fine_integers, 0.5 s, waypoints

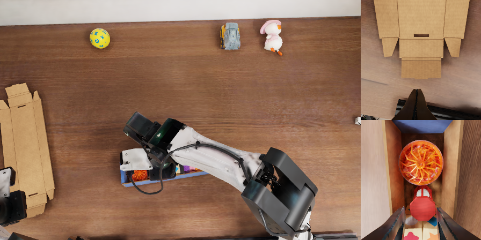R 223 90 61, -5 21 -98, 99 12 -2, 34. L 119 431 91, 10 3 -99, 26 -97 -1, 0. Camera 33 30 896, 37 -1 -93, -3 -100 0
22350,8951,6124,-19640,-22132,-1855,3374,11939,43125,9119,-30921,-4063,-1572,0

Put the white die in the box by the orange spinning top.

22598,9426,7882,-19464,-22206,-2449,3332,11934,43138,9102,-30913,-4048,-1571,0
